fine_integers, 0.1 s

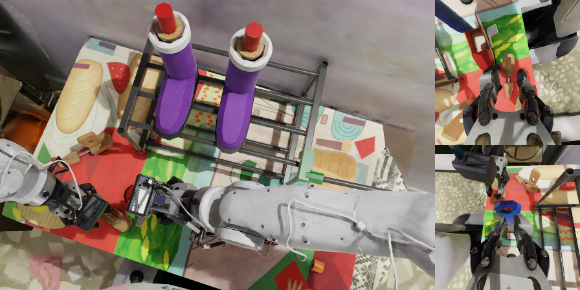R 235 148 209, -7 80 -60, 100 5 -6, 18. L 163 266 111, -14 -60 -79, -97 23 0, 32. Camera 221 -5 960, 21 7 -98, 30 -95 0
23534,14795,20856,-16267,-16581,-7598,1827,16335,26632,11106,16007,-20142,5458,3207

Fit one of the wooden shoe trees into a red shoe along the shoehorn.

23536,14797,20855,-16259,-16588,-7593,0,16233,26348,10512,16017,-20156,5436,3152
